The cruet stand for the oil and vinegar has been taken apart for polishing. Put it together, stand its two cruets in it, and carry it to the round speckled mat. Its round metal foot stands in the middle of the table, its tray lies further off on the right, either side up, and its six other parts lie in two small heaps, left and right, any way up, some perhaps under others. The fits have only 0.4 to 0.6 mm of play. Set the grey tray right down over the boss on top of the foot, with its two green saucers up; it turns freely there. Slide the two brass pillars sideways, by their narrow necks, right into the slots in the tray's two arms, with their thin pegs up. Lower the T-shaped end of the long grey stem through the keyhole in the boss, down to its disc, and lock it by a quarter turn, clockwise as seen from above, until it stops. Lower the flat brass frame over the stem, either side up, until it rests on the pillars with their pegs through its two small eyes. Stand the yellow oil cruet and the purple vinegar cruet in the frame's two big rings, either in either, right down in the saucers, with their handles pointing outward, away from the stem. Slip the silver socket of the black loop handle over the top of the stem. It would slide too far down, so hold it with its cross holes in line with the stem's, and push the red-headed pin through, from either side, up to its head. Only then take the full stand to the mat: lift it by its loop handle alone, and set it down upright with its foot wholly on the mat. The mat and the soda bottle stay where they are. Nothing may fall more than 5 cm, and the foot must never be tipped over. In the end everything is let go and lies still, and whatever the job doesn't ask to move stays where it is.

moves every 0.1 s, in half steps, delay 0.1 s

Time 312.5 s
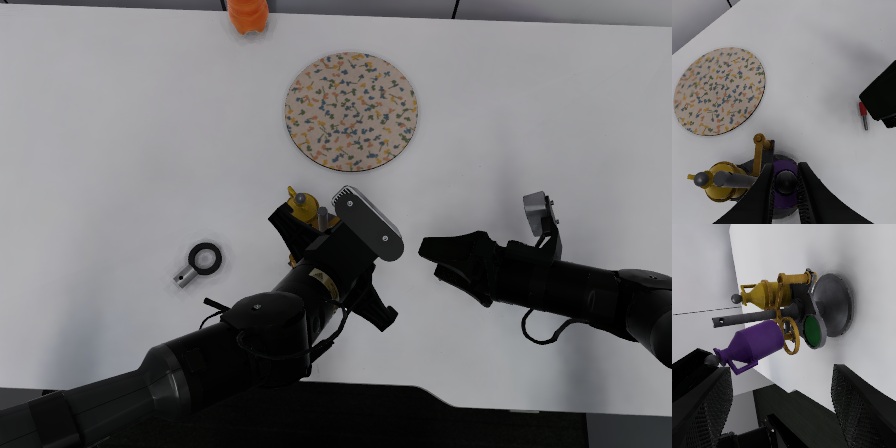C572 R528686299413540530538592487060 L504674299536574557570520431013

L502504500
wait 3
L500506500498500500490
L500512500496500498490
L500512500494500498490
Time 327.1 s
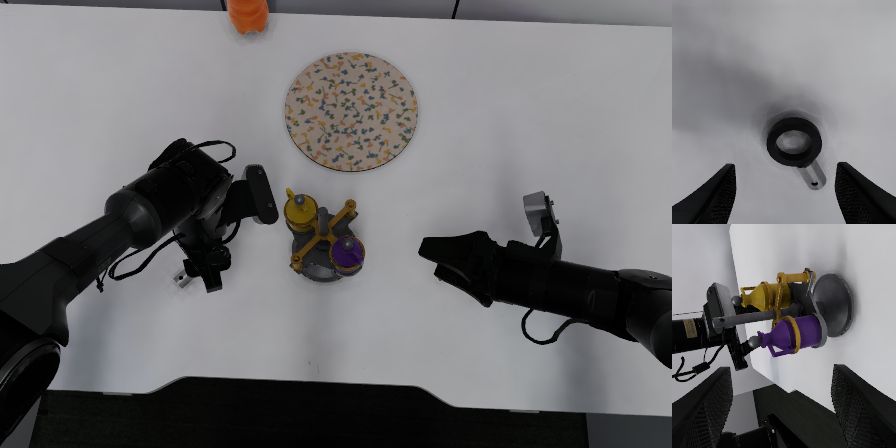C572 R528686299413540530538592487060 L452705307486599495531499405063

L495502488
L498502492
L498502494
hold
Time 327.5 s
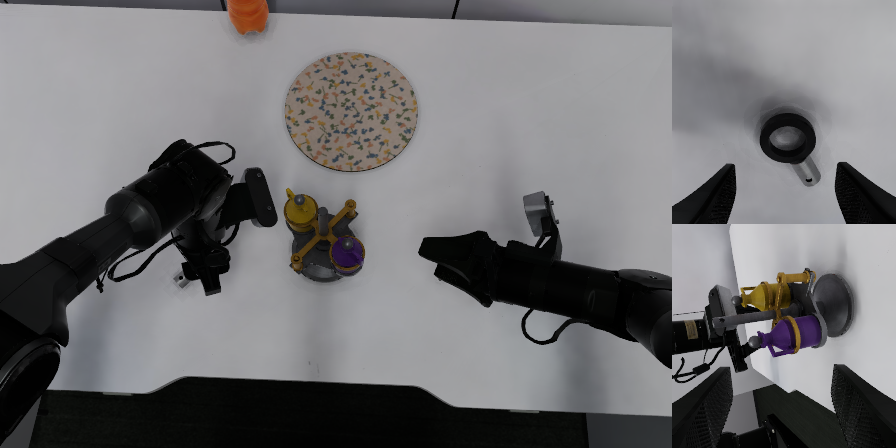C572 R528686299413540530538592487060 L452705306486599493531498405063

hold
hold
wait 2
L500524502500496500500
L498548500498492500500
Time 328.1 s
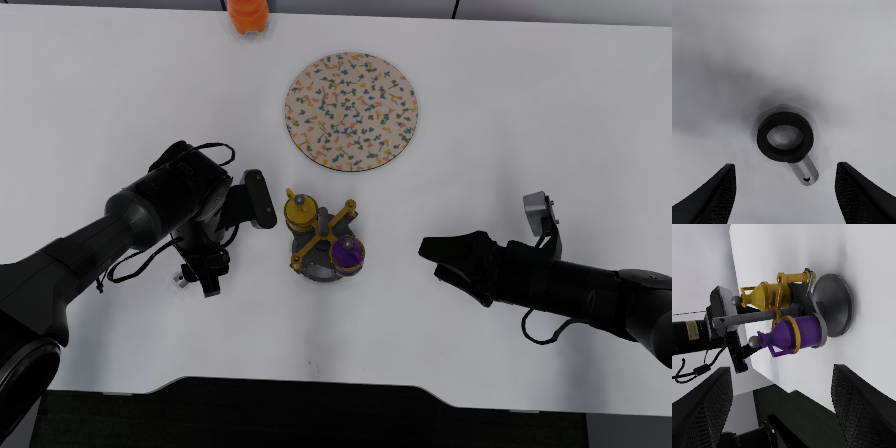C572 R528686299413540530538592487060 L452705305485599492531497405063

L498558502500492500500
L500556504502492500500
L502542506502494500500
L502532506
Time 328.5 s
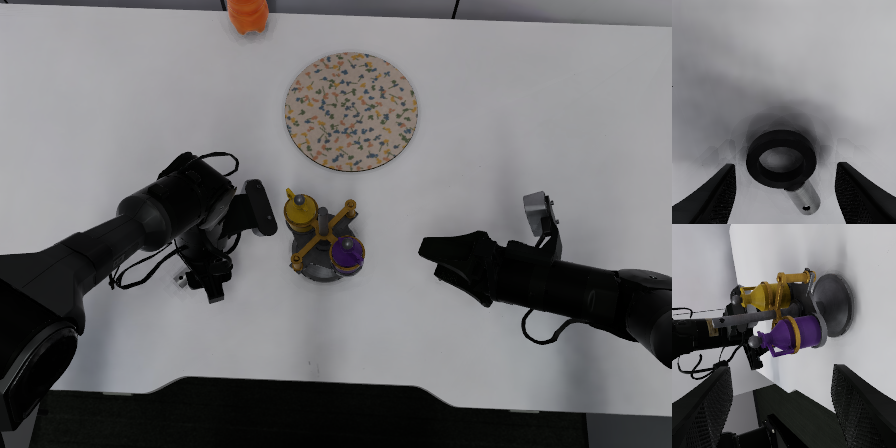C572 R528686299413540530538592487060 L451714304485598490534495406063

L500518506
L500508506
L500506506504498500460
L500506506504498500460
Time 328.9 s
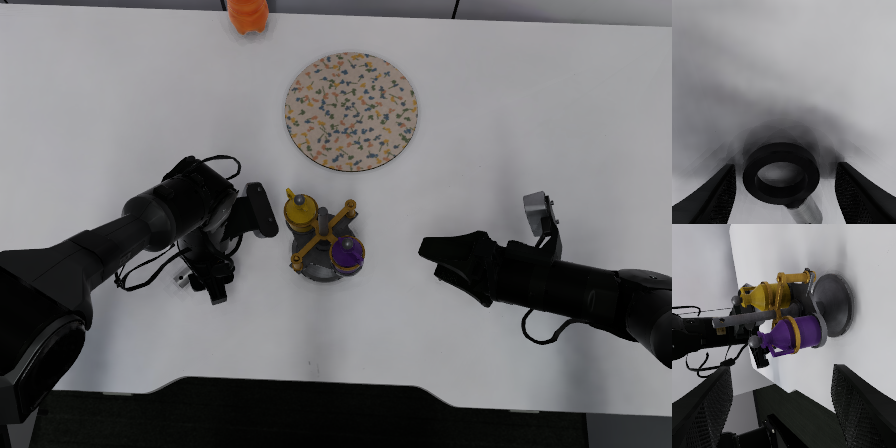C572 R528686299413540530538592487060 L451716304485598489535495407056

L500506504502500500460
L500506504502500500460
L500504502502500500460
L500504502502500500460
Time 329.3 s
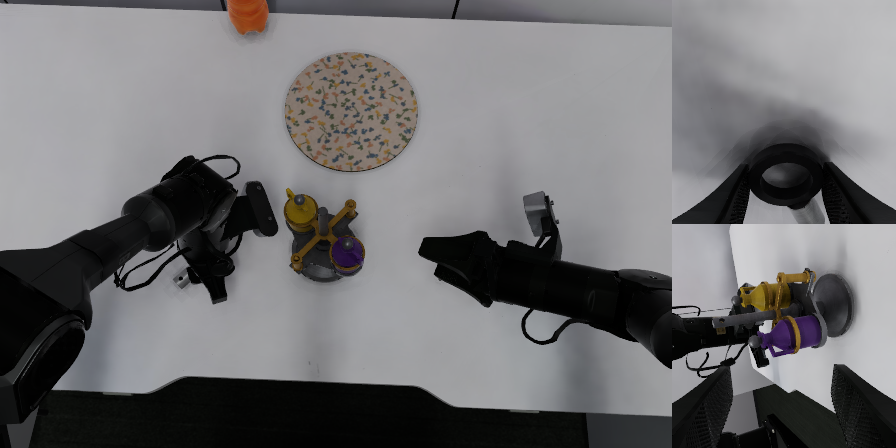C572 R528686299413540530538592487060 L451716305485598490536496407045

L500486500
L500468500
L500448500
L500430502
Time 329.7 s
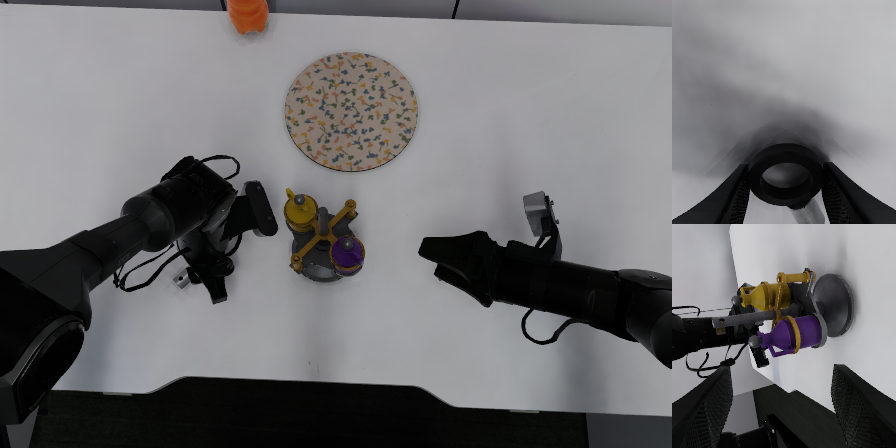C572 R528686299413540530538592487060 L451715305485598490536496407045

L502438502
L502456504
L504472504
L504478504
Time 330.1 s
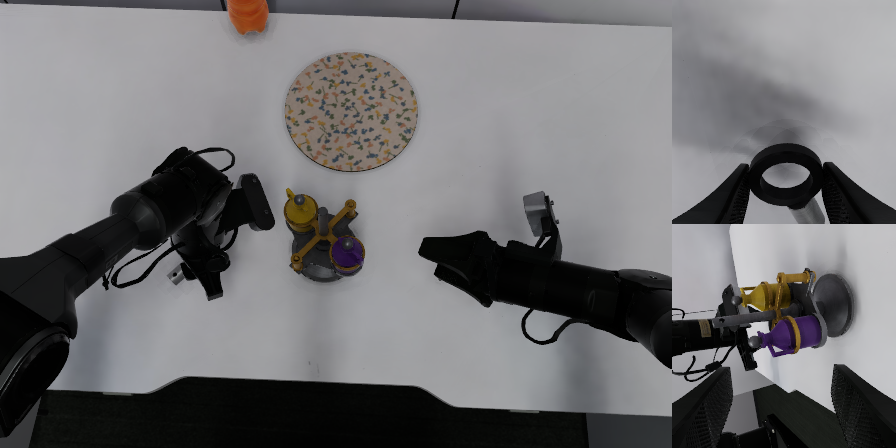C572 R528686299413540530538592487060 L451710304485598490537497407045

L504478504
L504478504
L504482504
L504488502
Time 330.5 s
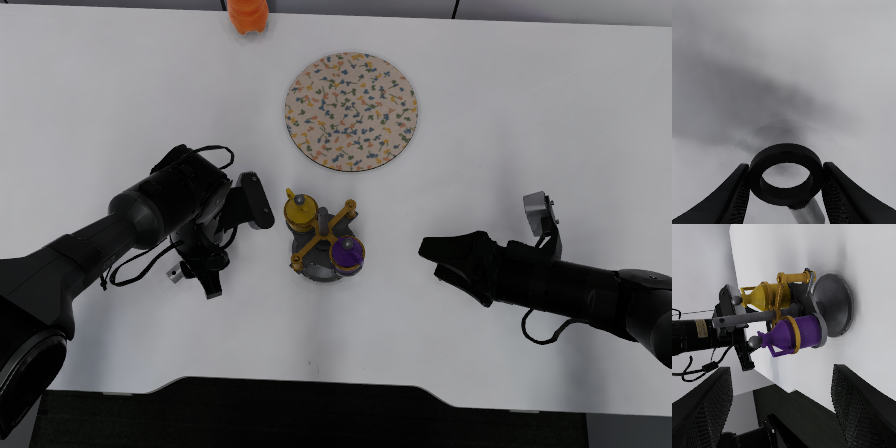C572 R528686299413540530538592487060 L451708305485598491536497407045

L504494500
hold
hold
hold
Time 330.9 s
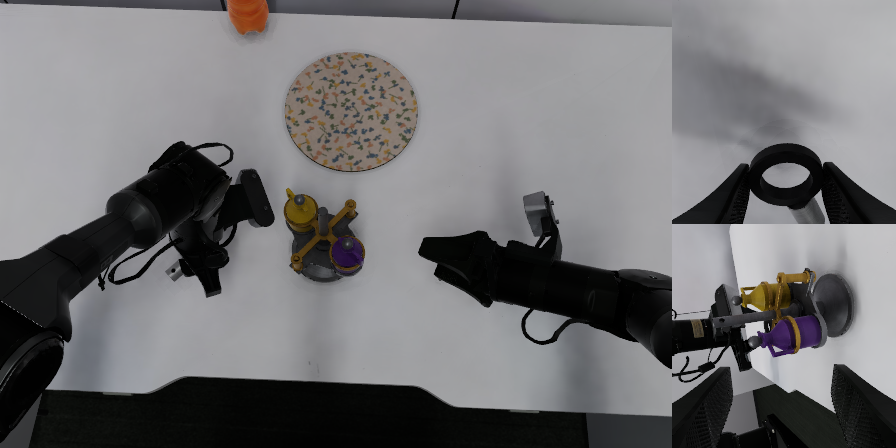C572 R528686299413540530538592487060 L451707305485598491536497407045

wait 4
L503484526514498495490
L506468552530498493490
L512448594553496484490
L516438625571496479490
L522426635579498472490
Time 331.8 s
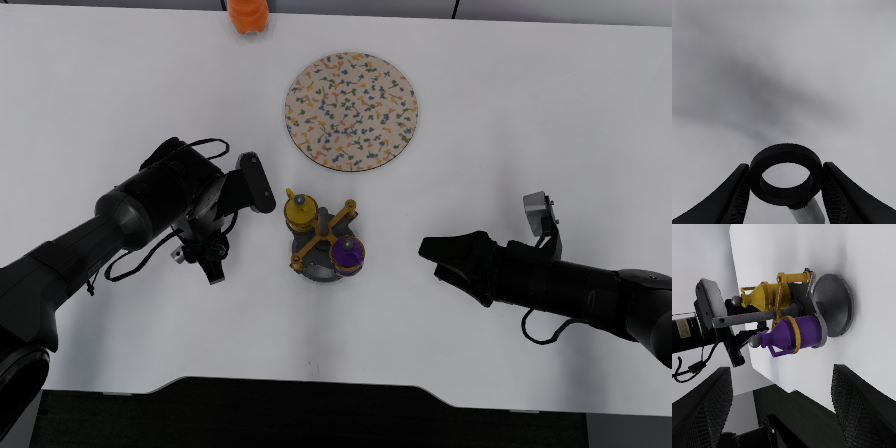C572 R528686299413540530538592487060 L453701313491599508537510408045

L528420631581502466490
L543410614578510461490
L556402600576516455490
L571396569568524449490
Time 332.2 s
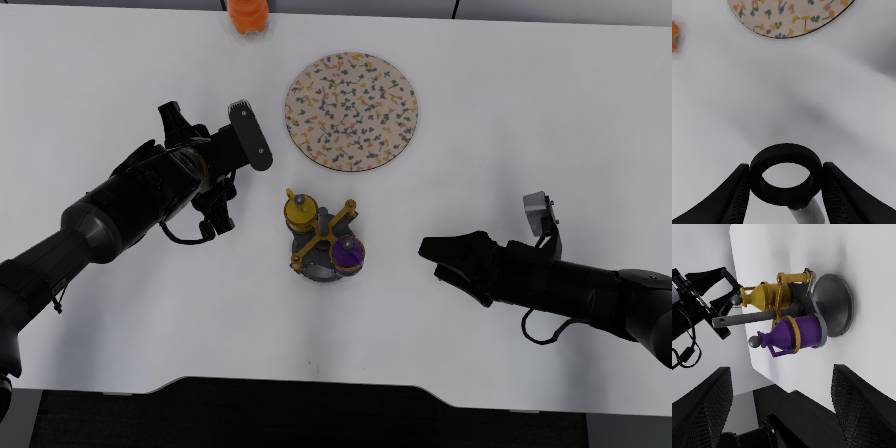C572 R528686299413540530538592487060 L459689332510586549540542419045

L584392544562532443490
L594396508551540440490
L601398480543548438490
L603412439529556439490
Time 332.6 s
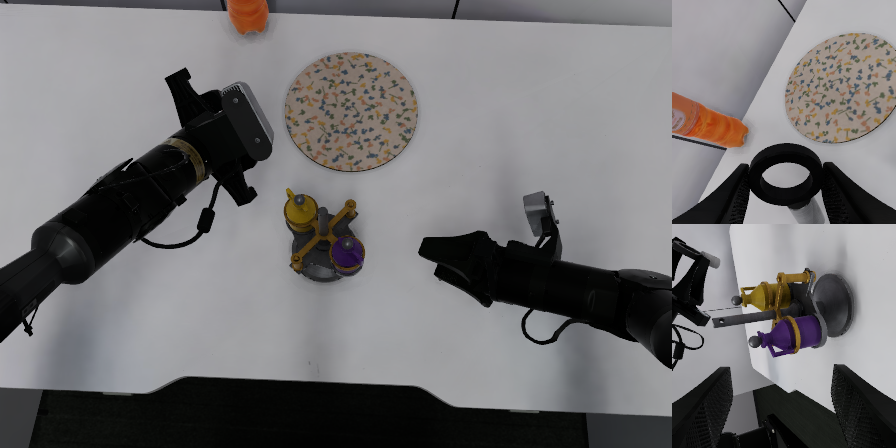C572 R528686299413540530538592487060 L472674339543558570542555428045

L602422409519564439490
L589440384505564442490
L576454371496566446490
L555476377488556456490
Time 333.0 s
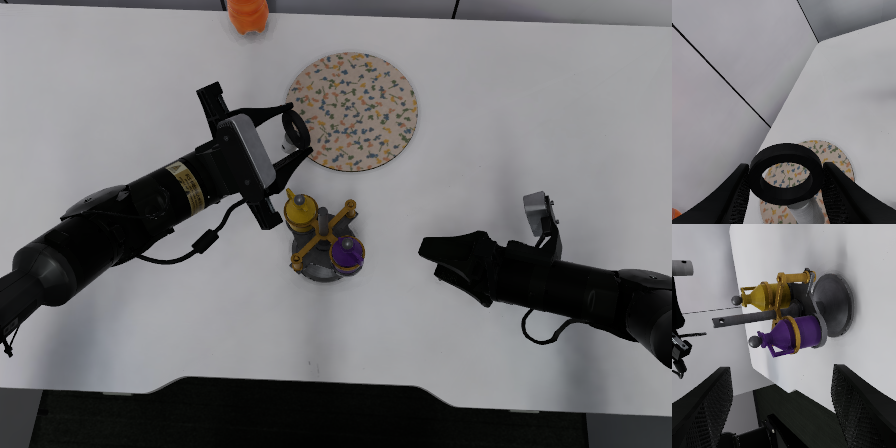C572 R528686299413540530538592487060 L488663327578531554535550421045

L537492388482548465490
L519514425485530477490
L508530458489518486490
L501530482494508492490
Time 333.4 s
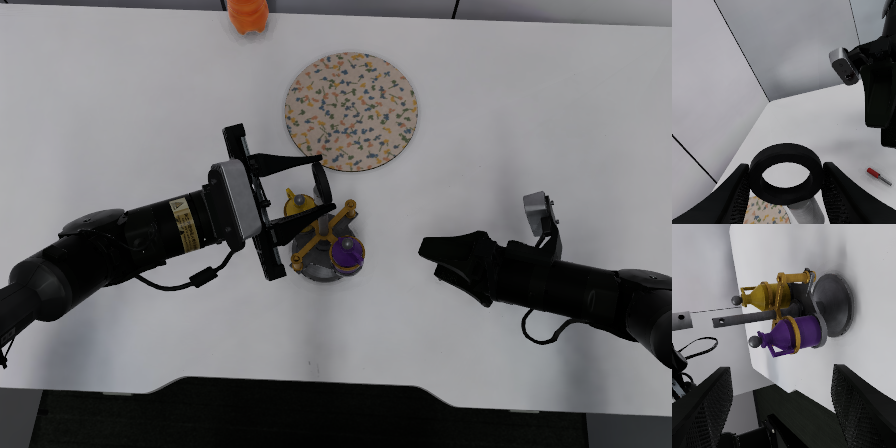C572 R528686299413540530538592487060 L495661311593518532523540411045

L498524494496504496490
L498512498496502496490
L498508498496502496490
L498506498494502496490
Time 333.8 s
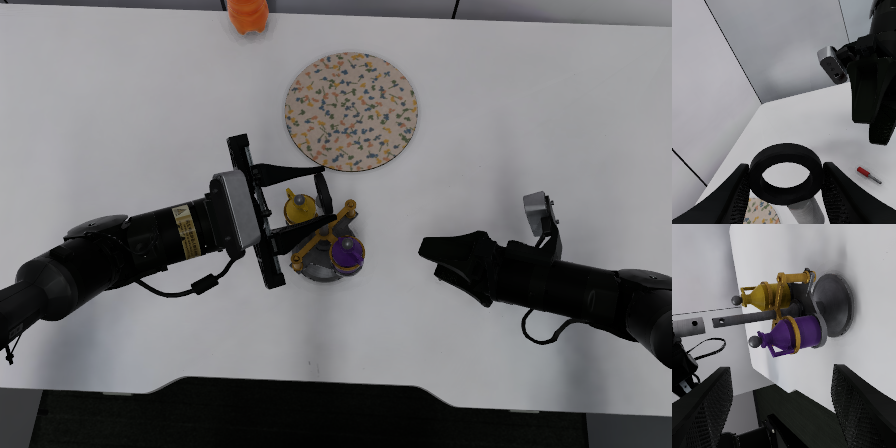C572 R528686299413540530538592487060 L495664310594518530521540411045

L498508498494502496490
L498506498
L500506496
L500504496
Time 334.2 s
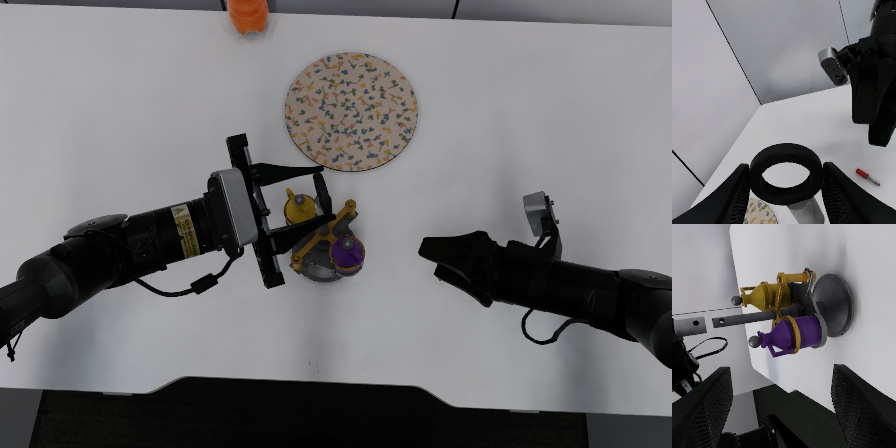C572 R528686299413540530538592487060 L495664310594517530522538410045

L500504498
hold
hold
hold
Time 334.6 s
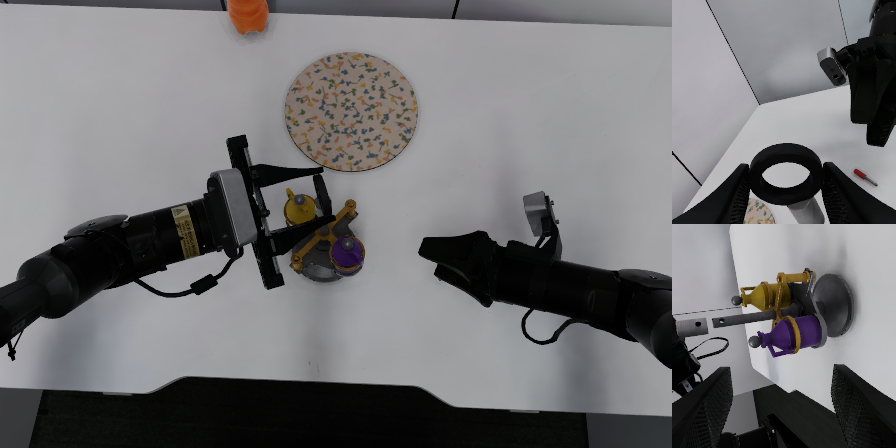C572 R528686299413540530538592487060 L495665310594517529522537410045

hold
L500500500502496500490
L500500500502494500490
L498500502502490500490
L500496502504490500490
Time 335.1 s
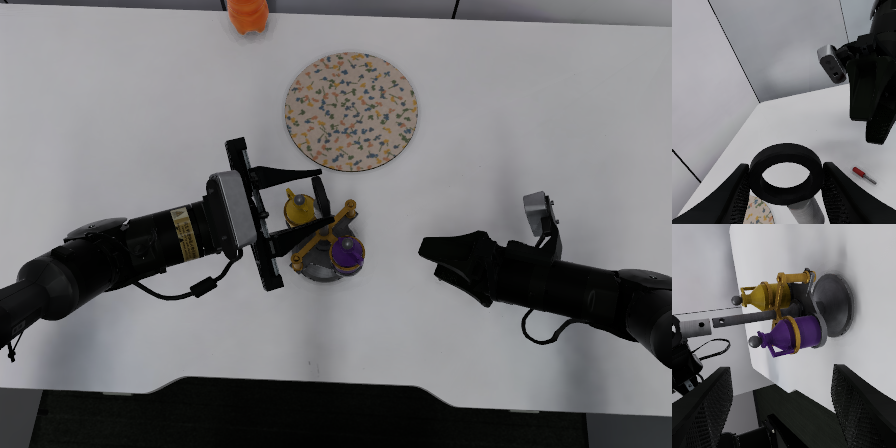C572 R528686299413540530538592487060 L494666310594517530523536410045

L500496502504488500490
L500492502504488500490
L500492504504488502490
L500494504504488502490
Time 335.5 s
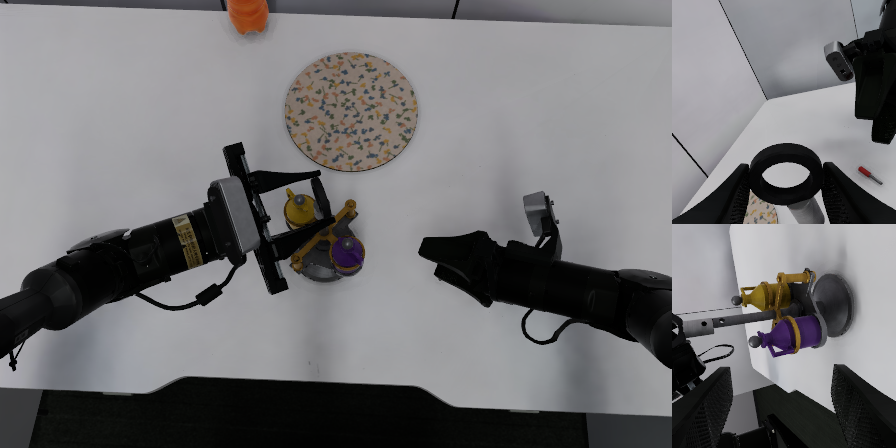C572 R528686299413540530538592487060 L494666310592516535527537411045

L500494502504490502490
L500494502504490500490
L500494502502488502490
L500494502504488502490
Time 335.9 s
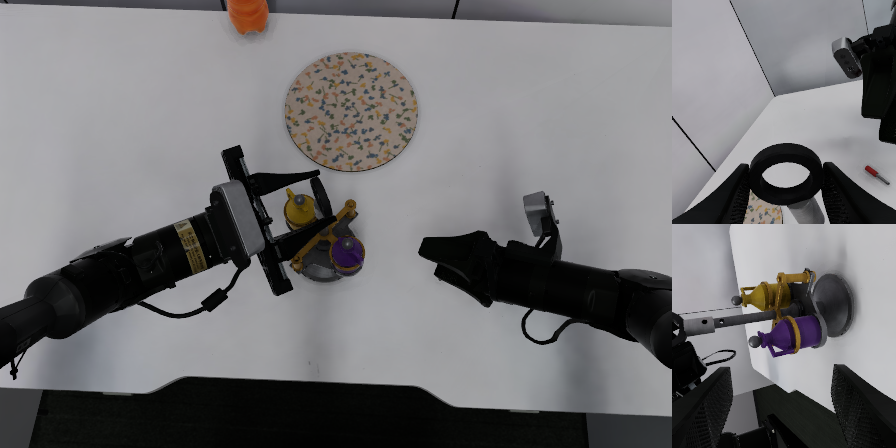C572 R528686299413540530538592487060 L494667310590516540532537413045

L500494500504488500490
L498492500504490500490
L500490500504492500490
L500488500
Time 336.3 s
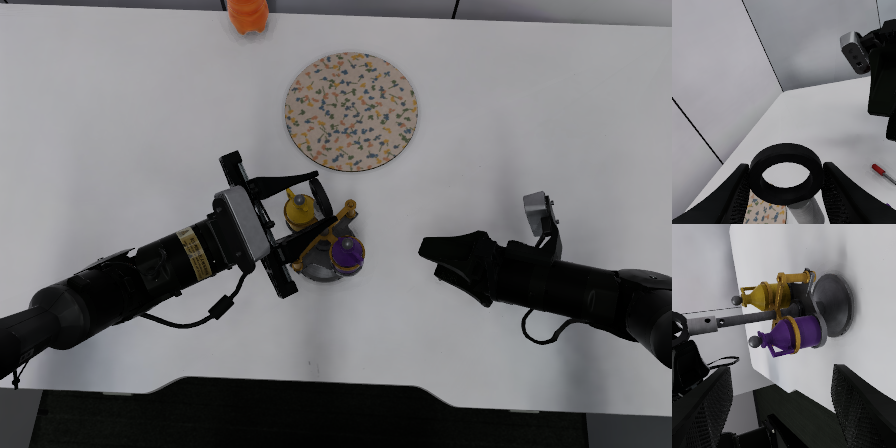C572 R528686299413540530538592487060 L494667310588517545536538415045

L500490500
L500490500
L500490498
L500492500
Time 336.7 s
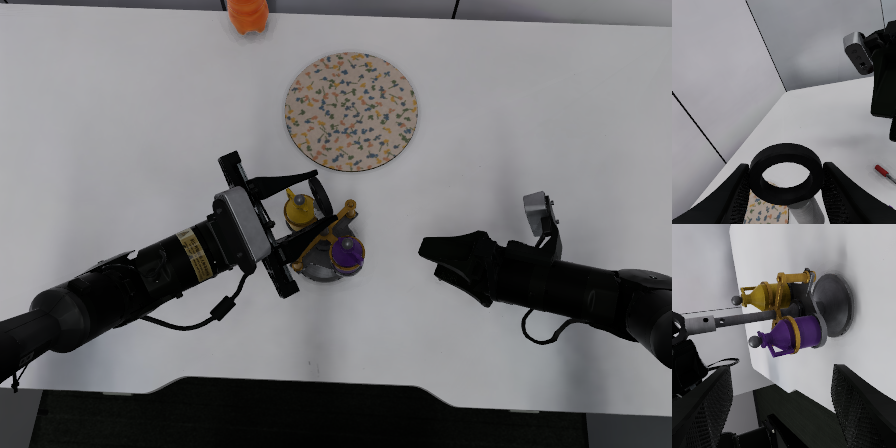C572 R528686299413540530538592487060 L494667310587516546537539416045

L500496500
hold
hold
L502504500
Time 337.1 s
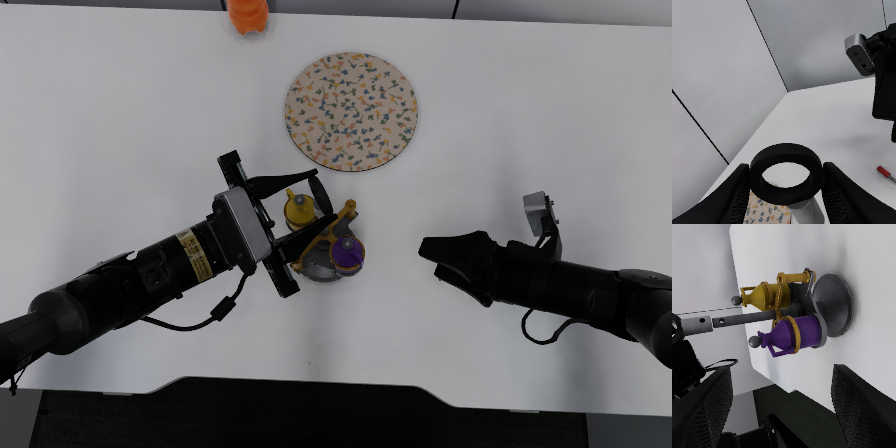C572 R528686299413540530538592487060 L494666310587516547538539416045

L502508498
L502512498
L502514500
L502512500
L502510500
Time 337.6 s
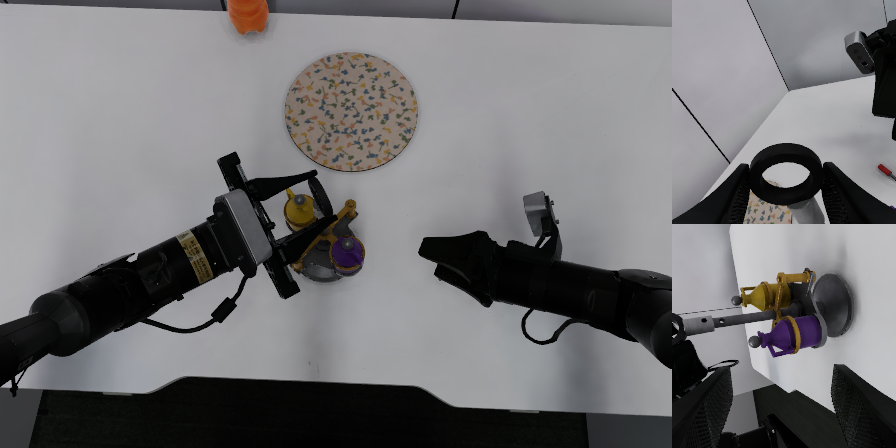C572 R528686299413540530538592487060 L494666310587516547538540417045

L502510500
L502510500
L502510500
L502510500
L500508500
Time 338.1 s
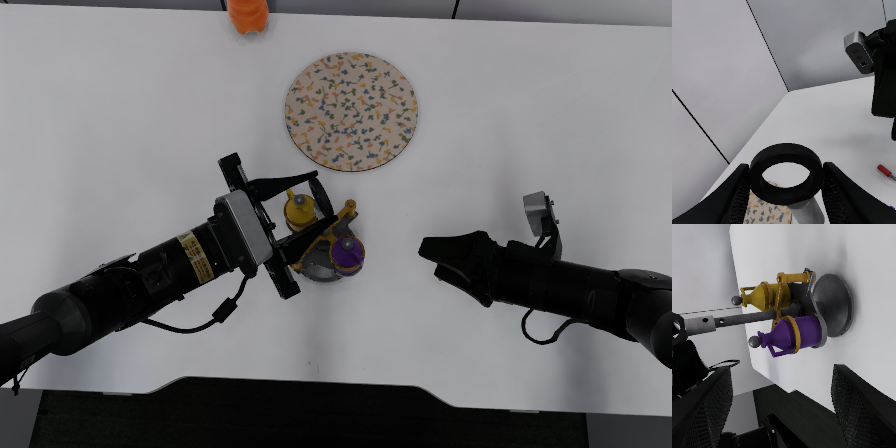C572 R528686299413540530538592487060 L494667310587516547538540416045

hold
hold
hold
hold
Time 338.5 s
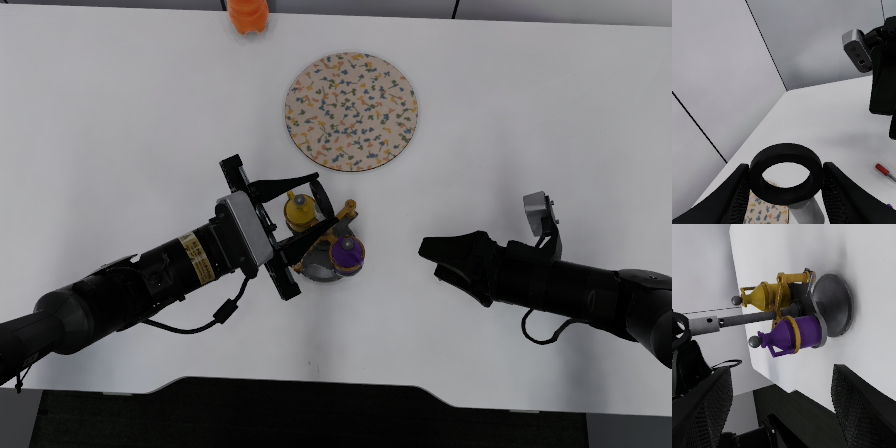C572 R528686299413540530538592487060 L494668310587516546537539416045

R494508492488492497500 L498502502500504500490
R485516487476486493500 L498506502500508500490
R485532479459480486467 L500508500498512502490
R485546473447476478467 L504504500500514500490
R495558474443478469482 L504502500500514500490
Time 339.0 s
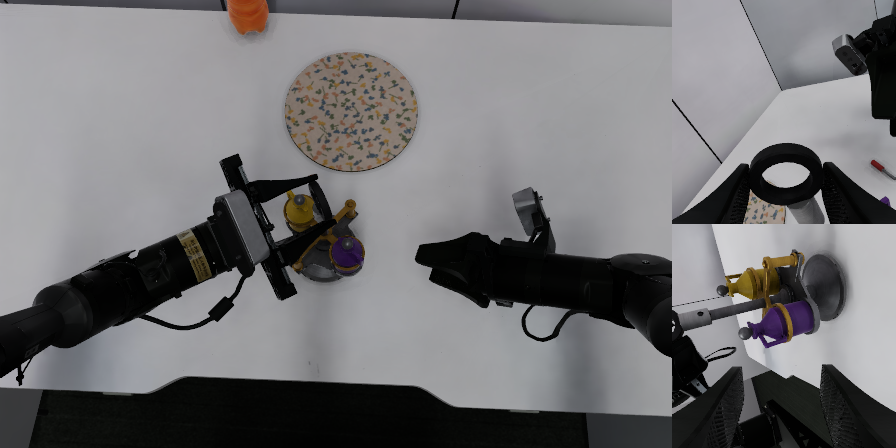C572 R527688296413546518542588477038 L494669310589517543534539414045

R505562478442482461500 L504504500500514500490
R519562487448488452500 L504504500500514500490
R528562495452494446500 L504504500500514500490
R538560508459500440500 L502504500500512500490
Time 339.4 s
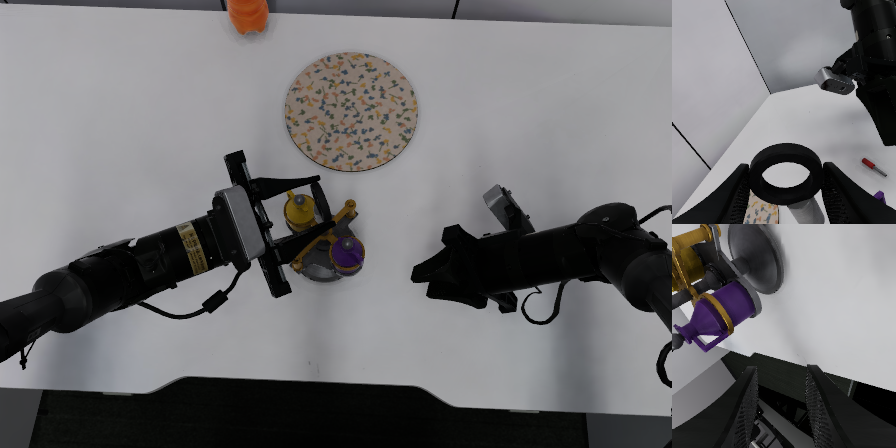C572 R528697292424565492561566457028 L494671310592517537528538412045

R547558520465506435500 L502502500502512502490
R554552536477512431500 L502500500502510502490
R558548547483518429500 L502498500502506500490
R557536556493522434500
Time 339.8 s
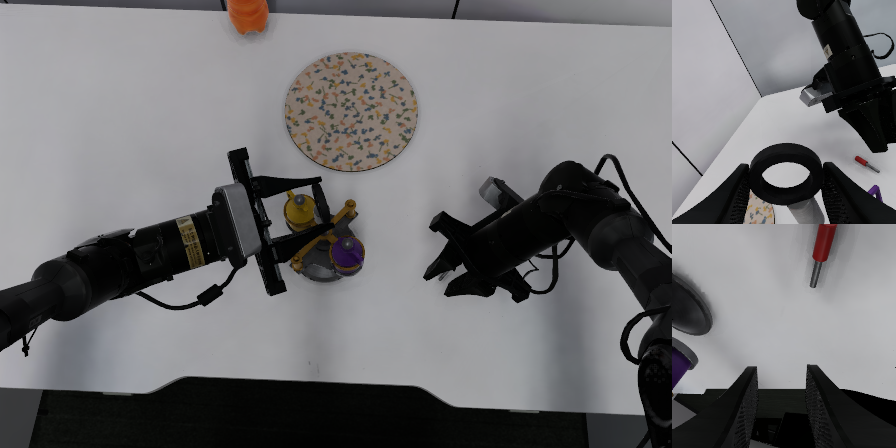C572 R536704294450584480577532445028 L494671310593517532523539411045

R553530562501524438500
R543520556506520452500
R532512551508518462500
R520508535507510476500
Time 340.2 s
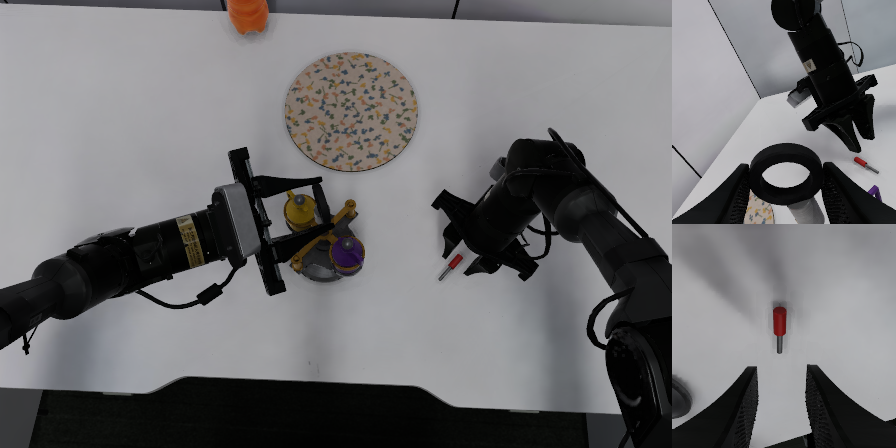C572 R544708302477596482576507436028 L494671310594517531523539411045

R509506522505504488500
R503504514504500494500
R500504510
R500504510
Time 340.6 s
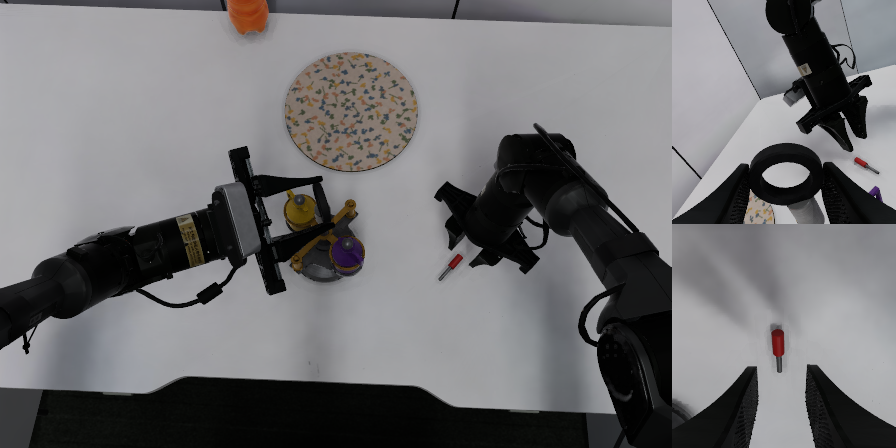C572 R546708304483597484574503433028 L494671310594517531522539411045

R500504510
R500502510
R498500506
R500500504
